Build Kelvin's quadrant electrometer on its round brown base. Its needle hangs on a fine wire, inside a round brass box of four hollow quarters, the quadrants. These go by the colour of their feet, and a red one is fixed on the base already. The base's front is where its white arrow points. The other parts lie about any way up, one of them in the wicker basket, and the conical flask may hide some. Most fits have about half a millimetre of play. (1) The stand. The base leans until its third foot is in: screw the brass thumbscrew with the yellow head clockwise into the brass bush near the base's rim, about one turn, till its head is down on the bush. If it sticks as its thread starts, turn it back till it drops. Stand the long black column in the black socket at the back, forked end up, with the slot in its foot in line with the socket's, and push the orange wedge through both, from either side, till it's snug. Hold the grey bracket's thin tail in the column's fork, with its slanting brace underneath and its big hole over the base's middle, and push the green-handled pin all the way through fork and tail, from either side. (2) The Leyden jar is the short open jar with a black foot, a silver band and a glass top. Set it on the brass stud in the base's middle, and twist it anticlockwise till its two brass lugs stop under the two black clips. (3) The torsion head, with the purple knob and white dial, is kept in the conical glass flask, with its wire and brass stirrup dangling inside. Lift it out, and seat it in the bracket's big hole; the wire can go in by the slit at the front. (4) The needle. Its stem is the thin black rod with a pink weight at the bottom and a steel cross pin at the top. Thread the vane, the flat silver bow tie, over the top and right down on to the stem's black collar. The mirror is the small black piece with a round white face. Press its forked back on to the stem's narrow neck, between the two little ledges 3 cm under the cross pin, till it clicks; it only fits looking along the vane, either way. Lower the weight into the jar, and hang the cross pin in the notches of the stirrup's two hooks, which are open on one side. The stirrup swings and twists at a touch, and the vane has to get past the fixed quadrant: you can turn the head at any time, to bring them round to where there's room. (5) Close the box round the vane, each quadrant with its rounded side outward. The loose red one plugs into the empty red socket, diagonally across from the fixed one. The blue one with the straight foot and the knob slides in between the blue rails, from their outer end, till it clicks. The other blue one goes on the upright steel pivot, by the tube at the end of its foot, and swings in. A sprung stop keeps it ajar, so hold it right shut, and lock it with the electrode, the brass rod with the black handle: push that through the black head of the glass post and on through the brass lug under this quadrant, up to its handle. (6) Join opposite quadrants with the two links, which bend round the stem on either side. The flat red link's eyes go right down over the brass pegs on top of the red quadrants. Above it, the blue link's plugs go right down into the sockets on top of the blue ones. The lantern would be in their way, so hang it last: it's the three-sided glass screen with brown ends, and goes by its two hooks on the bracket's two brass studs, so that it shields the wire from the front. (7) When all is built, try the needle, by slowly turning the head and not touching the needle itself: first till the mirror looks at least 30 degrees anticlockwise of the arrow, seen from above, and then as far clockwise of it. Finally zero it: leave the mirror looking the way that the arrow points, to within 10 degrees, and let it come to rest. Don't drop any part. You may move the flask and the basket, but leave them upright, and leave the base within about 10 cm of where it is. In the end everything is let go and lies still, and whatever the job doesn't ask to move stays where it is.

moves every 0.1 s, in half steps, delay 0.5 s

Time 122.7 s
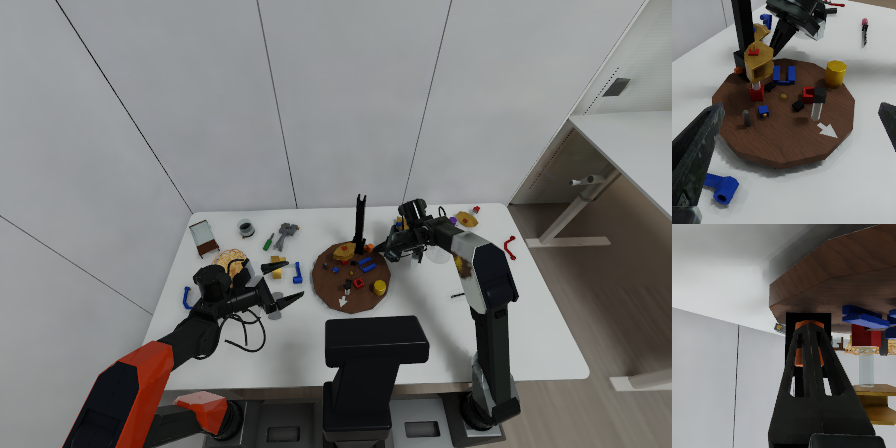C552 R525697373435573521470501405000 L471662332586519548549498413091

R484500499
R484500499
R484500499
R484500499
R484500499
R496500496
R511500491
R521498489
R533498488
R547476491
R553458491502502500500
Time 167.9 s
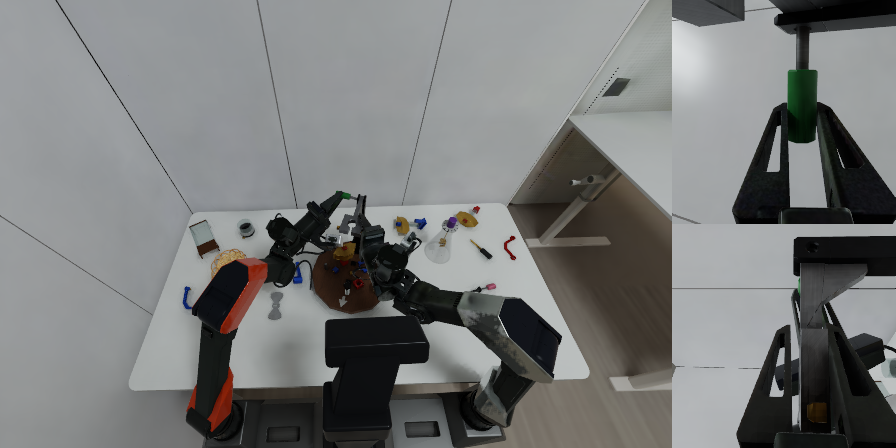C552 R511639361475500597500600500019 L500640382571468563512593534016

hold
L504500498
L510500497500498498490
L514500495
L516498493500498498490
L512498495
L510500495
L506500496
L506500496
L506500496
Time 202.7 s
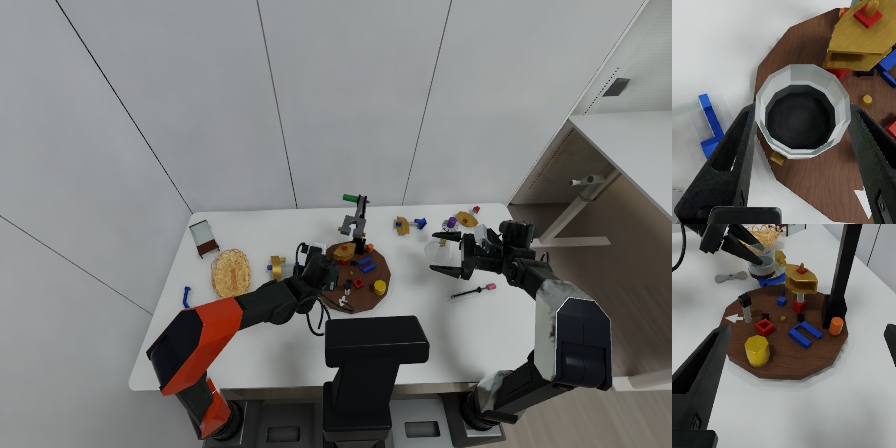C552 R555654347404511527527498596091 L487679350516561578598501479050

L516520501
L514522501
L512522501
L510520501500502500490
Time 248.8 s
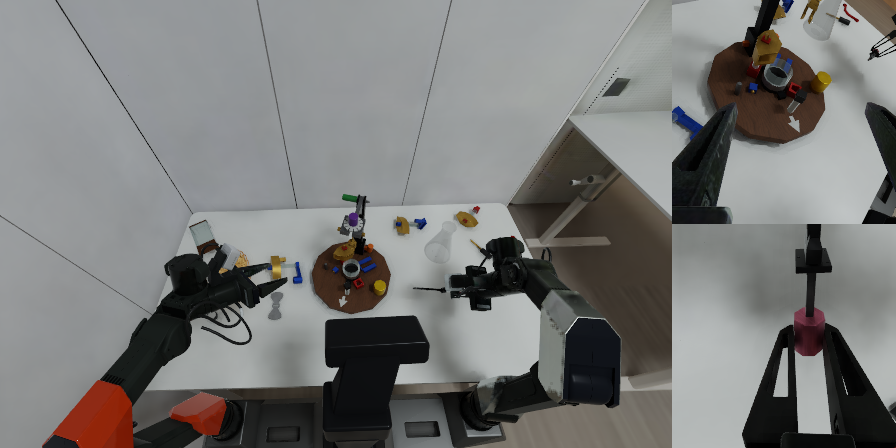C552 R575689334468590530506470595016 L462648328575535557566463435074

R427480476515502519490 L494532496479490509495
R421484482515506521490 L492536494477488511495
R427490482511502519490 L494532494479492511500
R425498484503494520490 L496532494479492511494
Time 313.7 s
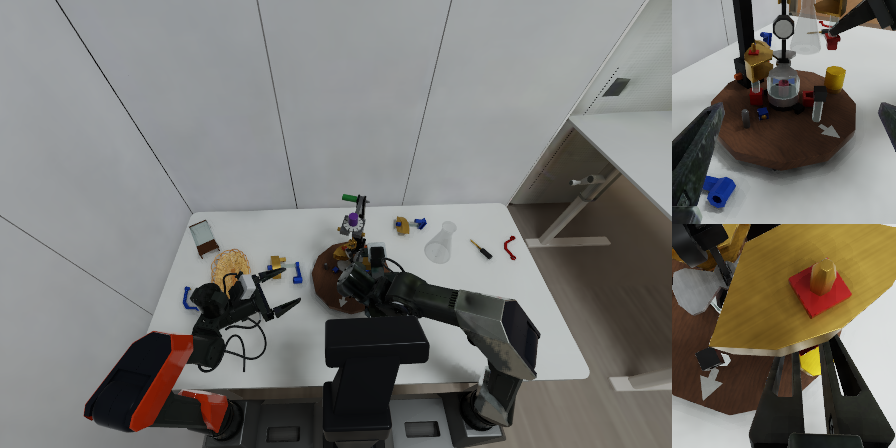C552 R520674343503564577600492503012 L468667330587505548549499413091

R483520515
R487514521
R491512518
R495514516
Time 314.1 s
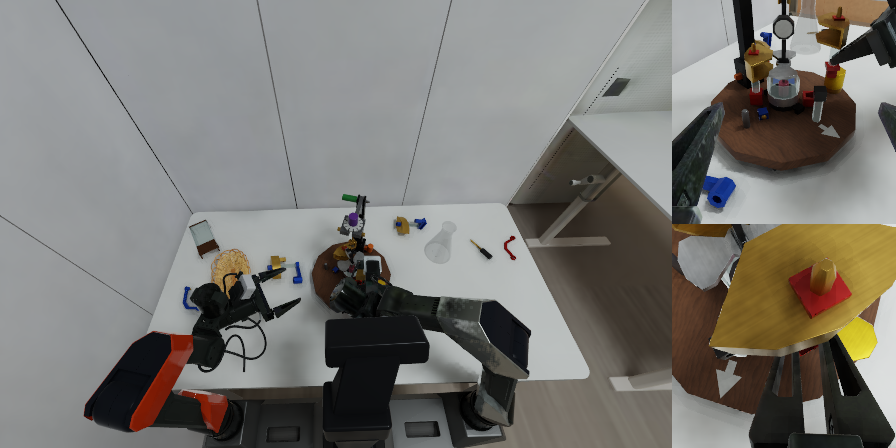C552 R515682340501562578600500498012 L468667330587505548549499413091

R495514514
R495514516
R493512516
R493512516
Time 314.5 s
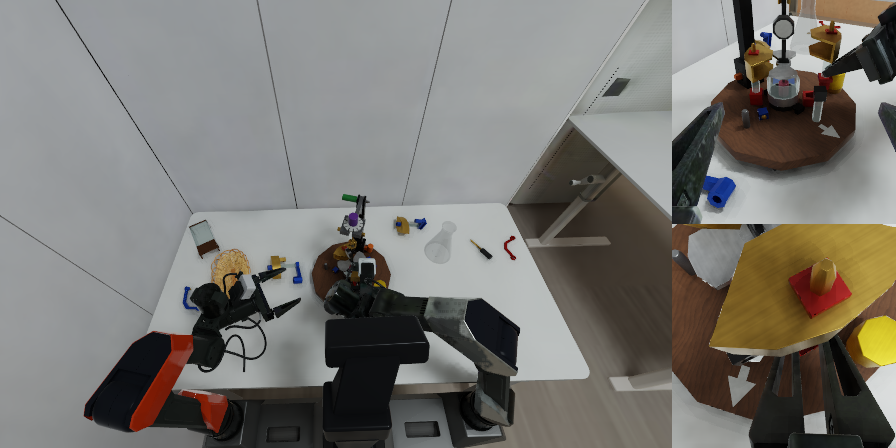C552 R512685342500562579600502498012 L468667330587505548549499413091

R497512512
R500510506
R502506504
R502506502
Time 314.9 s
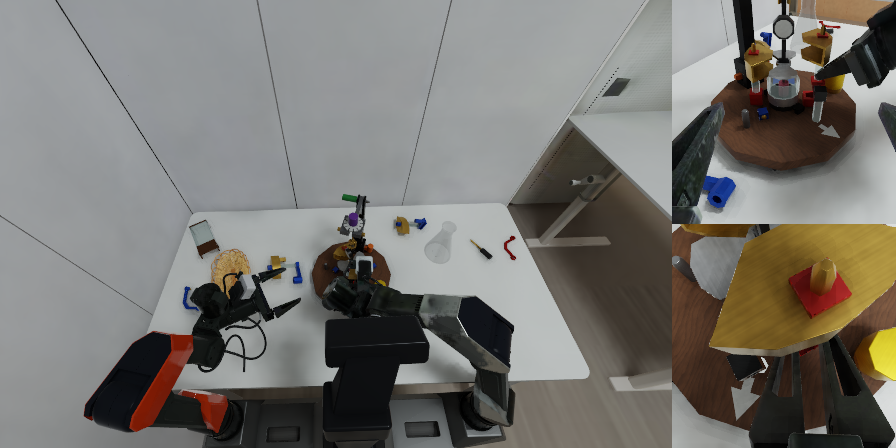C552 R511686344501562579600502498012 L468667330587505548549499413091

R502506502
R502506502
R502504502
hold
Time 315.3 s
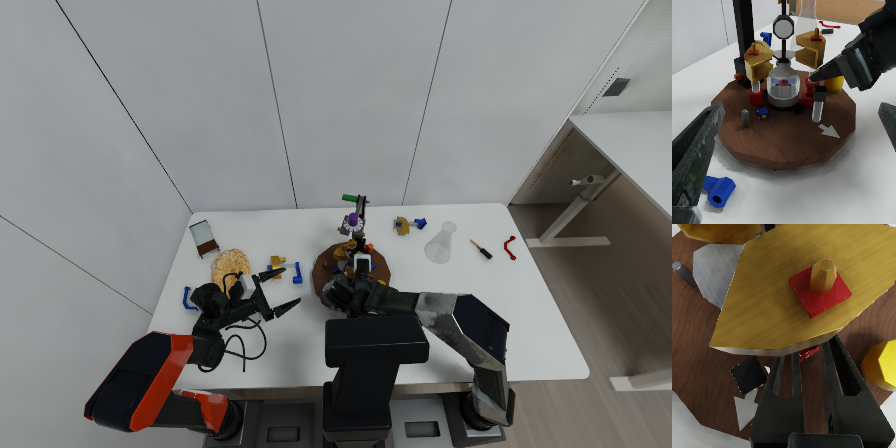C552 R510687346501562579600502498012 L468667330587505548549499413091

hold
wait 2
R502498500
R504498500
R504504500
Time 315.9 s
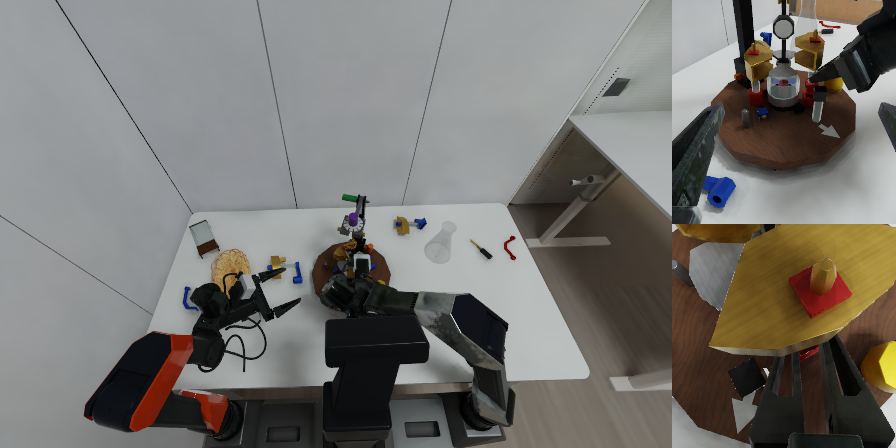C552 R510688346502562578600501498012 L468667330587505548549499413091

R502510500
R502508500
R502510500
R500514500
R502512498
R502506498
R502504498
R500504498
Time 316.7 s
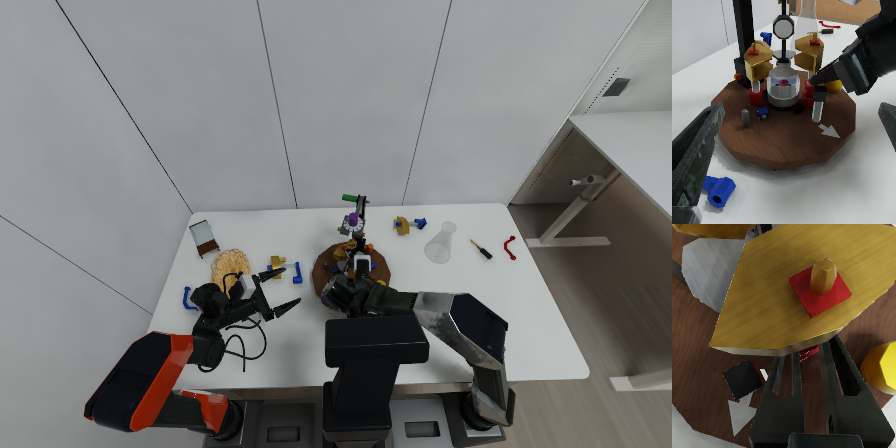C552 R511689346502562579600501498012 L468667330587505548549499413091

R502504498
R502504498
R500504498
hold
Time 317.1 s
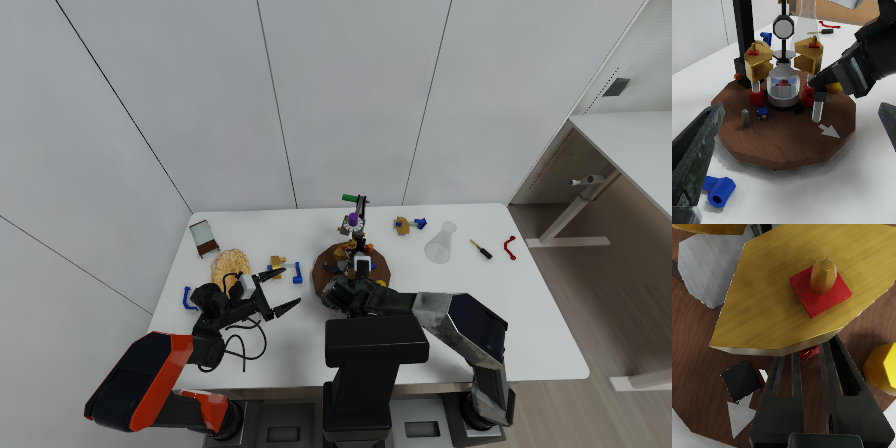C552 R510690346501562579600501498012 L468667330587505548549499413091

hold
R500508500
R500512500
R500516500
R500510500
R500510500
R500510500
R500508500
R500508500
R500508500
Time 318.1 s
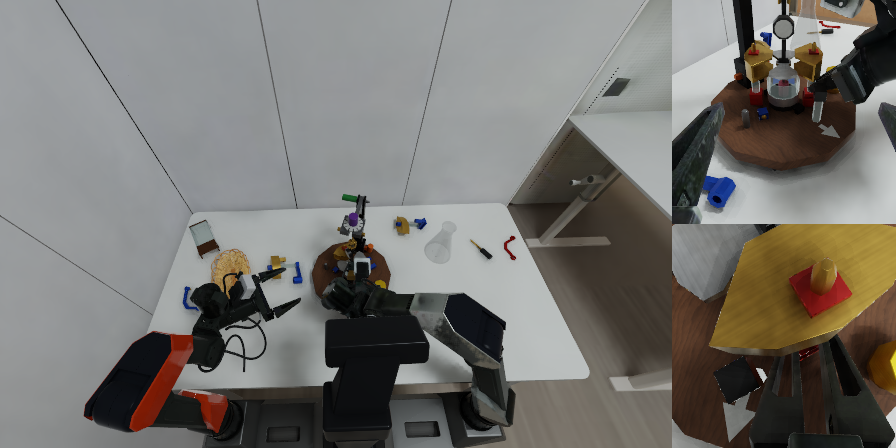C552 R510692346501562579600501498012 L468667330587505548549499413091

R500508500
R500508500
R500506500
R502506500
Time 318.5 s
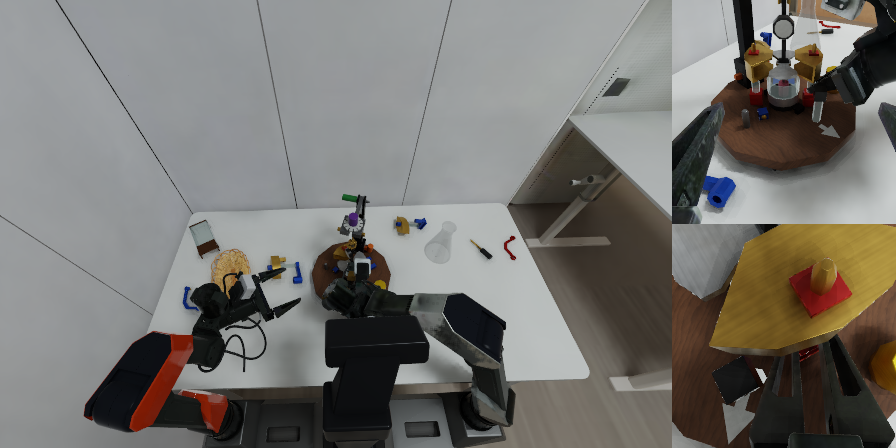C552 R510692346501561579600501497012 L468667330587505548549499413091

R502506500
R502504502
R502504500
R502506500
R502506502
R502506500
R500500500500500498490
R498492500
R498494500502500498514
R498494500502500500506
R498494498
R496492498
R496492498
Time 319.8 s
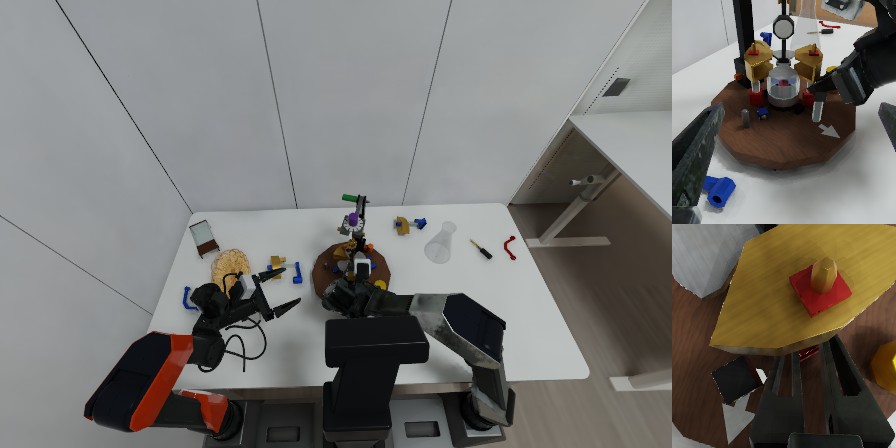C552 R510692346501561579600501497012 L468667330587505548549499413091

R496492498
R498492500
R497488488
R497486476
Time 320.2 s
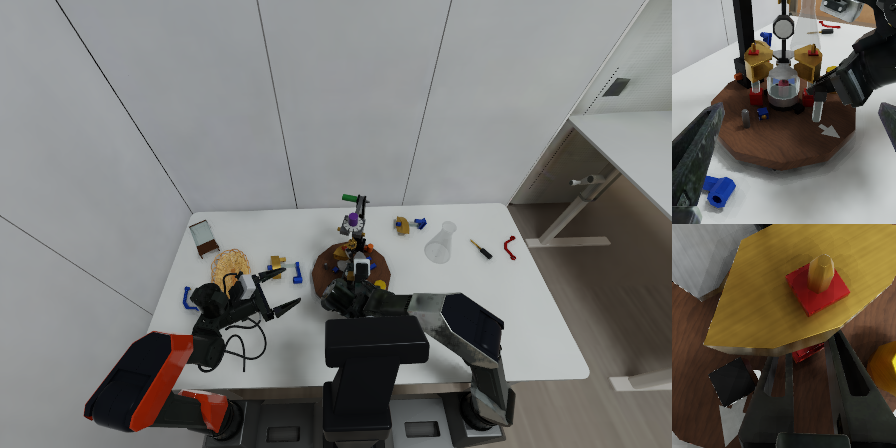C552 R511693346503561579600500497018 L468667330587505548549499413091

R496482470
R496480472
R495482476
R497484480
R497486484
R497488484
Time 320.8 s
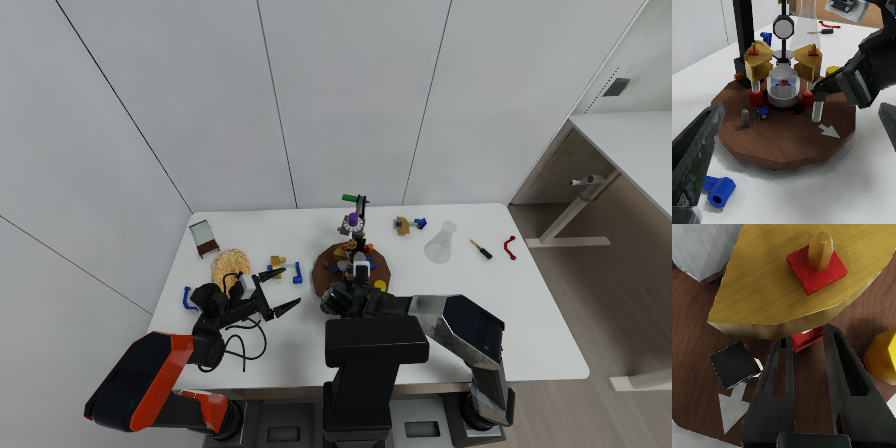C552 R511692344503561579600498498018 L468667330587505548549499413091

R497488484
R497488484
R497488490
R496492496
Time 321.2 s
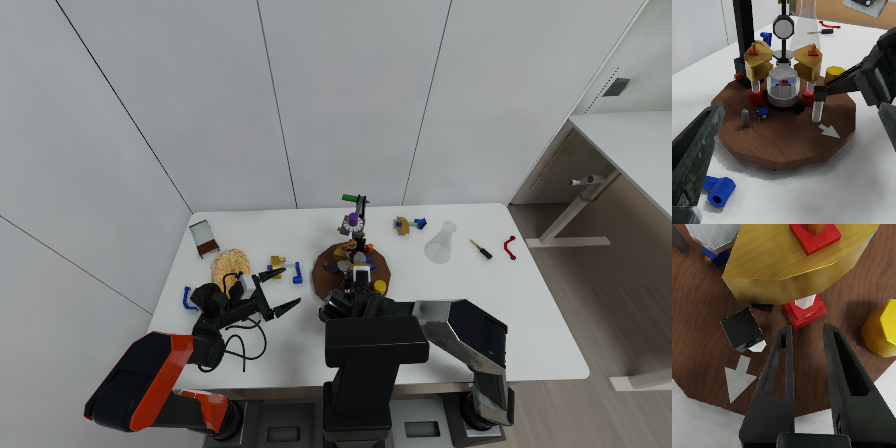C552 R511690340503561579600498498018 L468667330587505548549499413091

R498494498
R498494498
R498494500
R500494500
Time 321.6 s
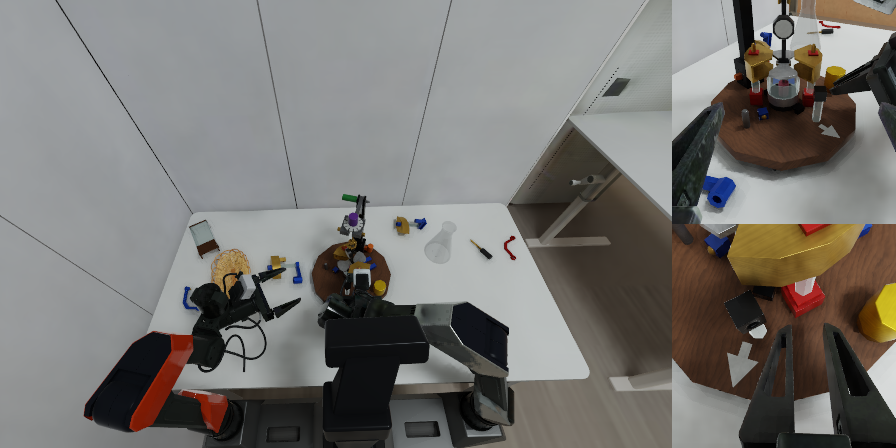C552 R511689337503561579600498498018 L468667330587505548549499413091

R500496500
hold
hold
hold
R528490500495492488500
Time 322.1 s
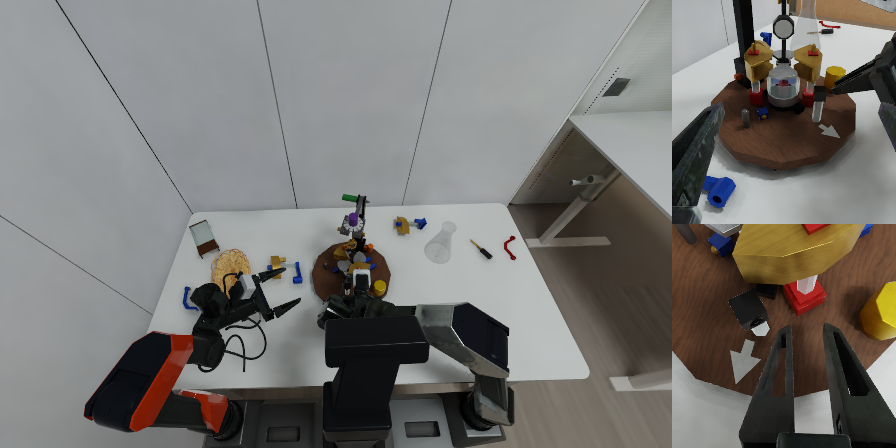C552 R510689337502561579600499498018 L468667330587505548549499413091

R554482501491486475500
R572470504490484469500
R578466508492484471500
R578464508492486471500
R578464506492486471500
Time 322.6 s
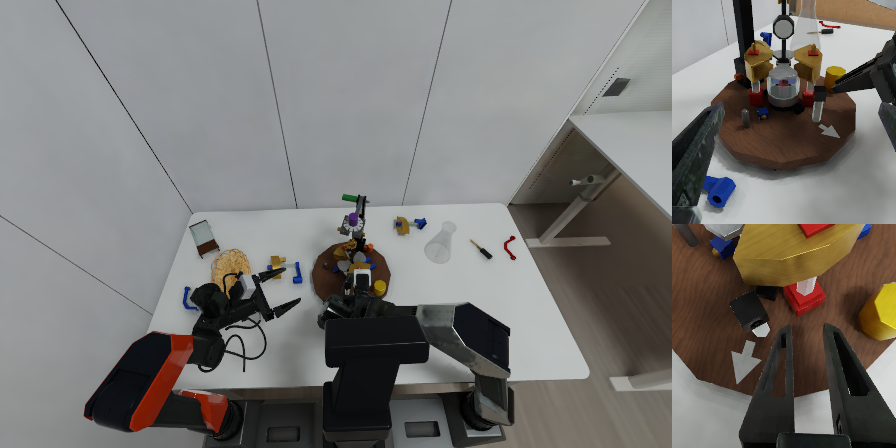C552 R510688336502561579600500498018 L468667330587505548549499413091

R576464506492486471500
R576466506491486473500
R574470510491486473500
R569474514492486471500
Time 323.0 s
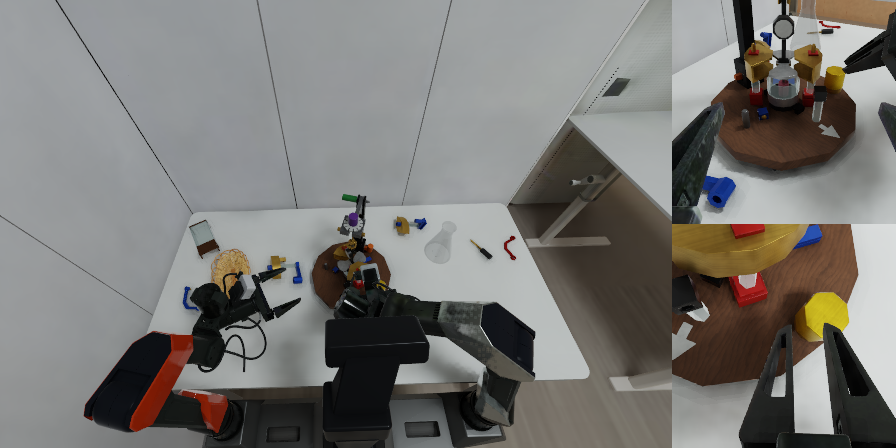C552 R522684337506565576597477512018 L468667330587505548549499413091

R563480524492486471500
R556484531492486471500
R551492547491486473504
R547498561489484477500
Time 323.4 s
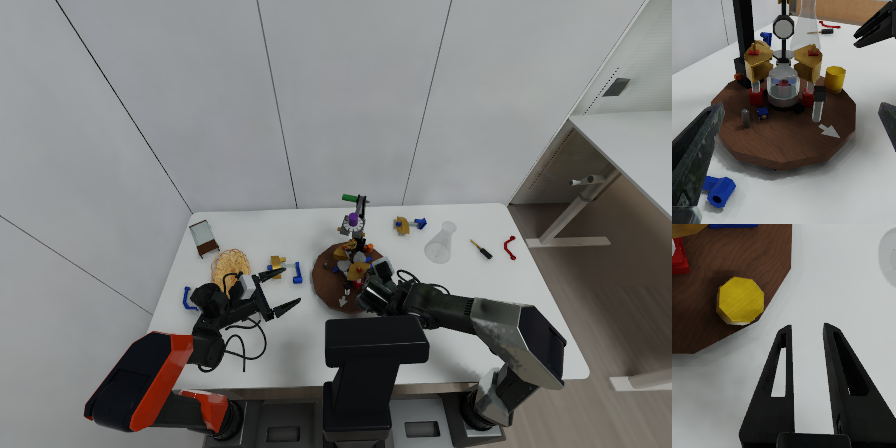C552 R534680337512567573589460523018 L468667330587505548549499413091

R533502548493492488500
R525508553495496488505
R516516565491488481505
R516522569489490481500
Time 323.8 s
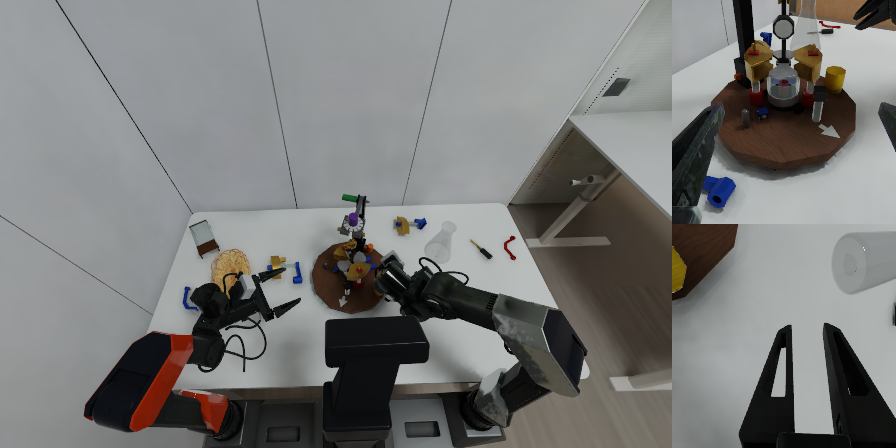C552 R546676342518569570572442538018 L468667330587505548549499413091

R518528571489492481505
R516530577487488479505
R514530575487490481500
R514532575487490481500
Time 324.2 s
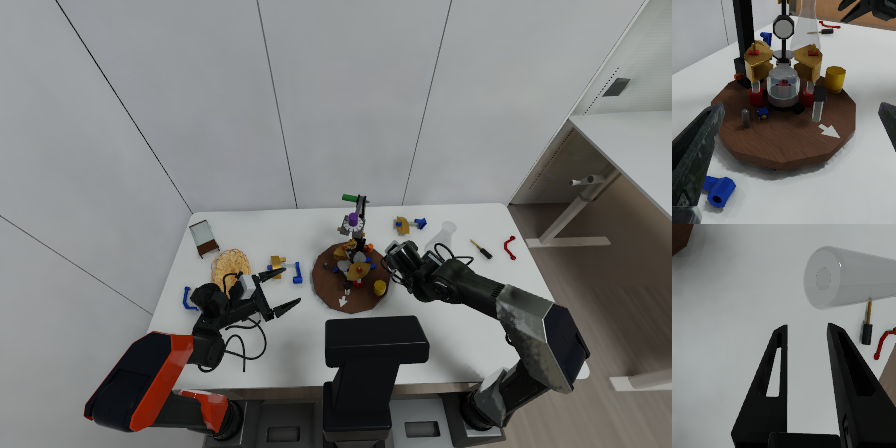C552 R551675351519570569560436548024 L468667330587505548549499413091

R514534577487488479500
R516536573487488479500
R516538575487488479500
R516538577485488479500
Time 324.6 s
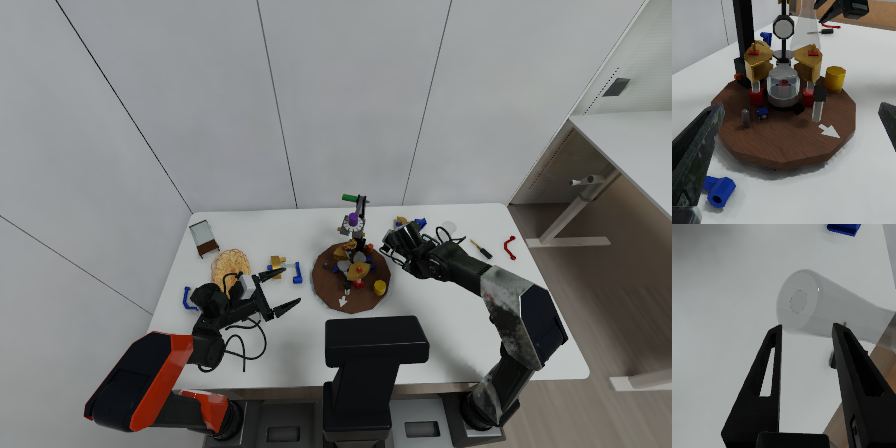C552 R554678364522571567547432556029 L468667330587505548549499413091

R514538575487488481500
R514542567487490483500
R515542555489492485500
R511538547491494487500
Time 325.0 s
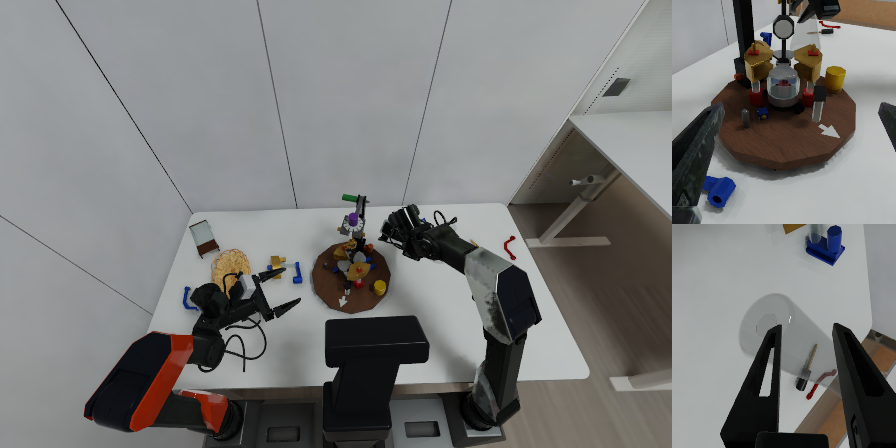C552 R555680378525571565533430564029 L468667330587505548549499413091

R510534539491494489500
R509528527492496494500
R509528519494498498500
R509526515
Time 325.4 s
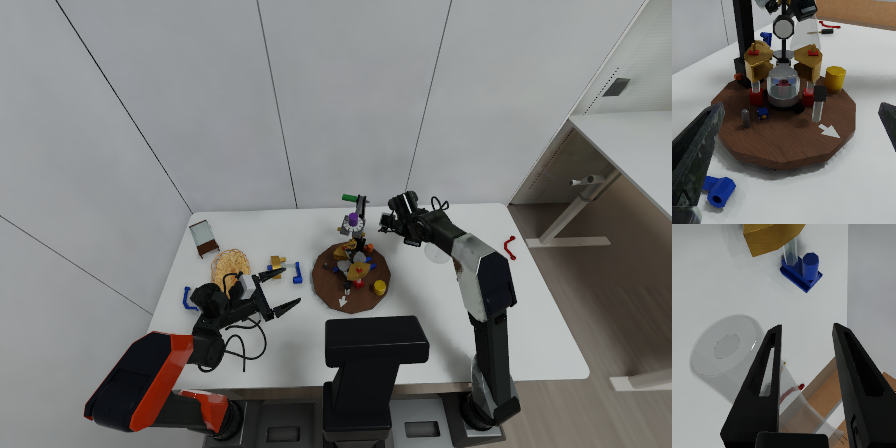C552 R557684390528572564519431569029 L468667330587505548549499413091

R511522515
R509520515
R509520513
R509520513
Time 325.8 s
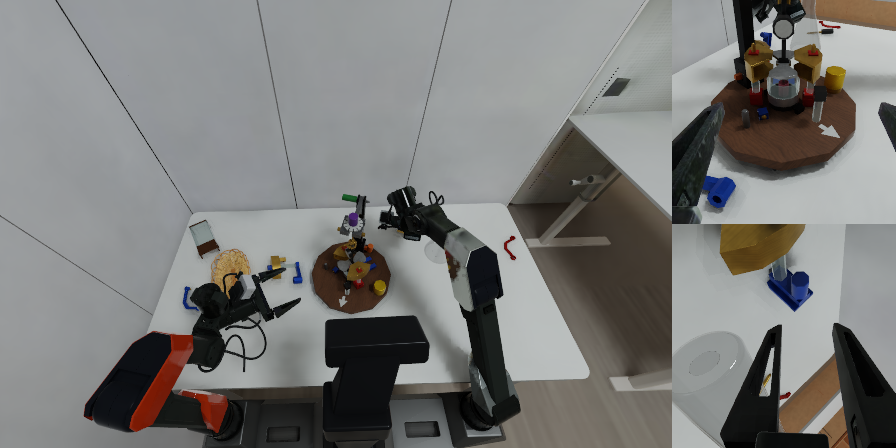C552 R558687396530572562514432572029 L468667330587505548549499413091

R509516511
R508514506
R504510502
R504506502
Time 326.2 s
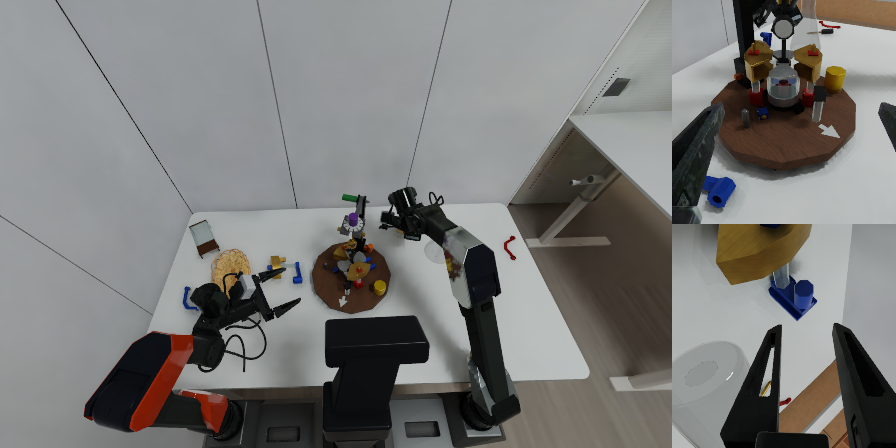C552 R559690398530573562514433573029 L468667330587505548549499413091

R504506502
R504506502
R504506502
R502504500
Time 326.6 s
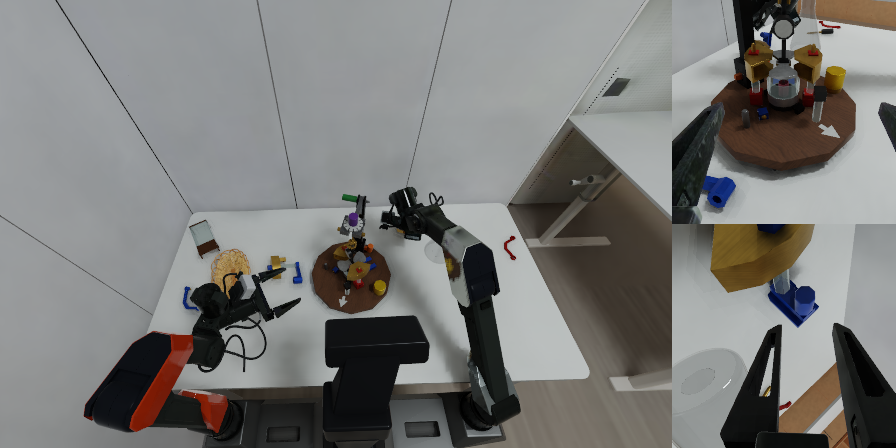C552 R560692399530573561514433573029 L468667330587505548549499413091

hold
hold
hold
R506510508
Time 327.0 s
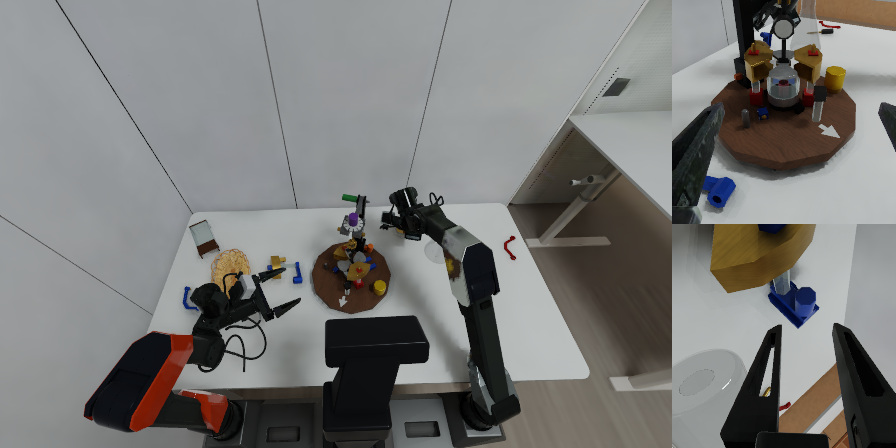C552 R560692399530573561513433573029 L468667330587505548549499413091

R509518517
R511524519
R509522515
R505516512
R505512510
R503510510
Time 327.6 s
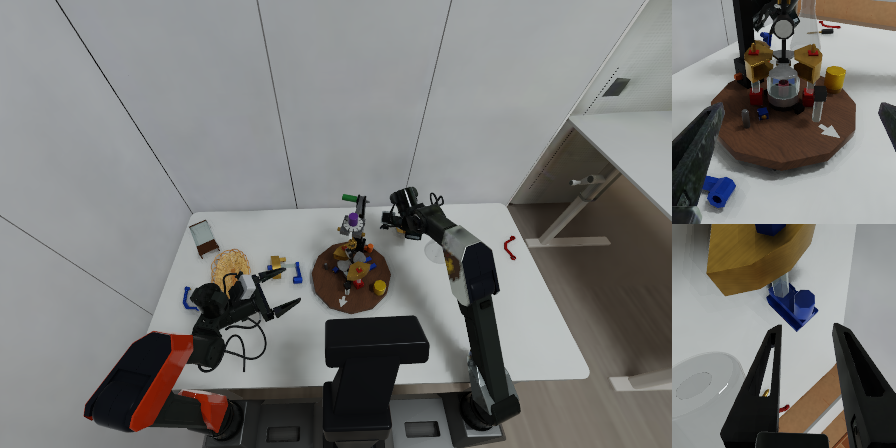C552 R561693401530573562513433573029 L468667330587505548549499413091

R503510510
R503512510
R504510508
R504506504
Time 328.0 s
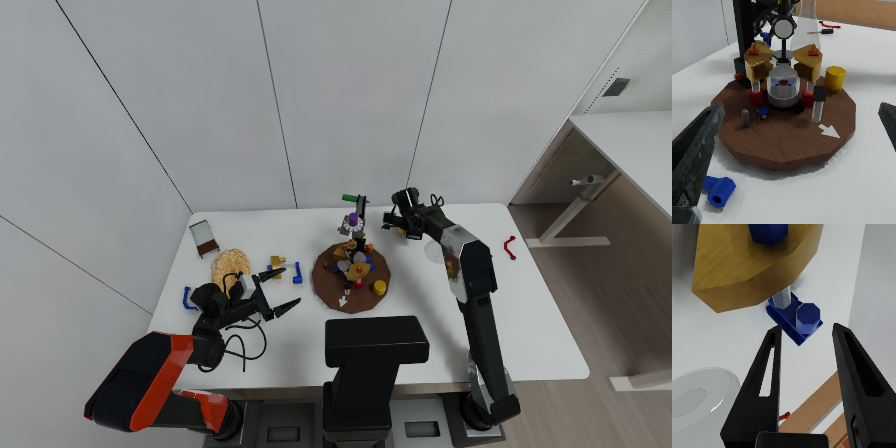C552 R562697403530573561513434574029 L468667330587505548549499413091

hold
R500500502500500500471
R500500502500500500471
R500500500500500500484
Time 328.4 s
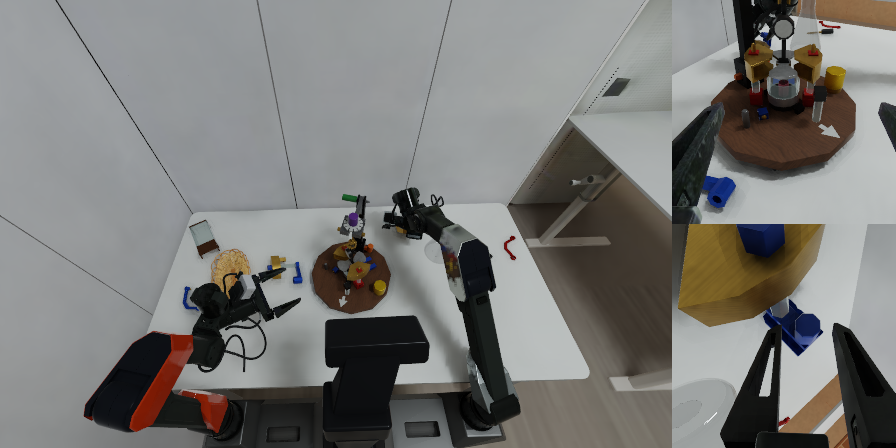C552 R563698405530573561513433573029 L468667330587505548549499413091

R500500500500500500487
R500500500500500500487
R500500500500500500487
hold
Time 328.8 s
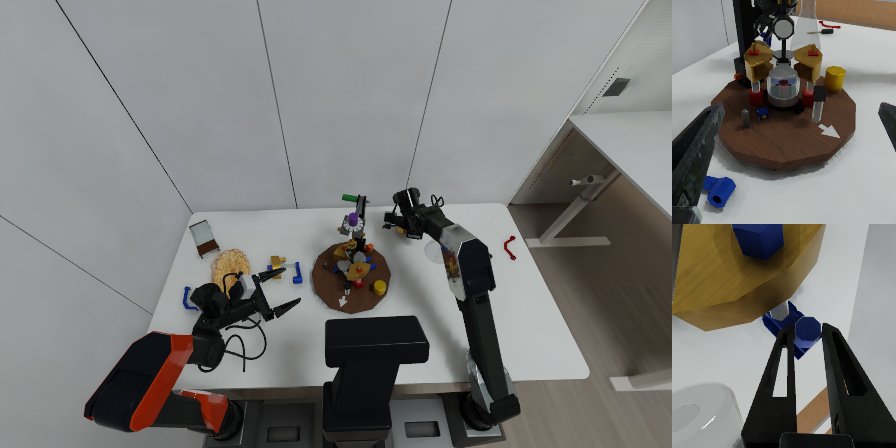C552 R564699405530573561513433573015 L468667330587505548549499413091

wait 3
R500484500
R500470500
R500460502
R498448506
R498462506
R498478506
R500492504
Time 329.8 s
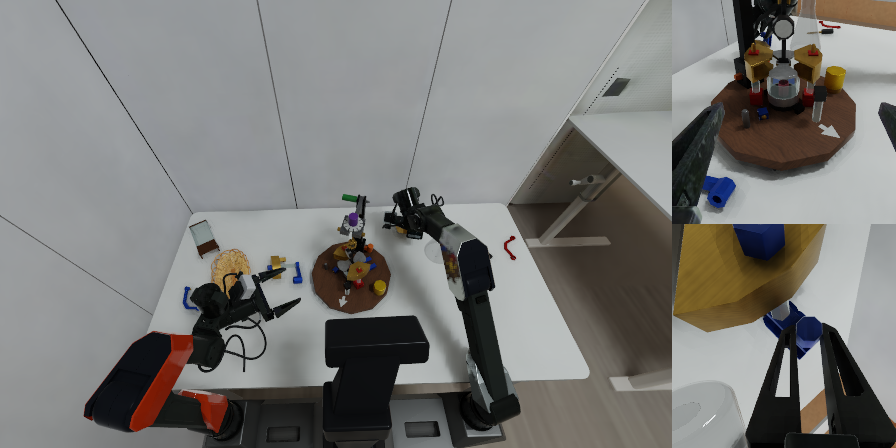C552 R564699404531574560513435575014 L468667330587505548549499413091

R500492504
R500490504
R500490502
R500490502
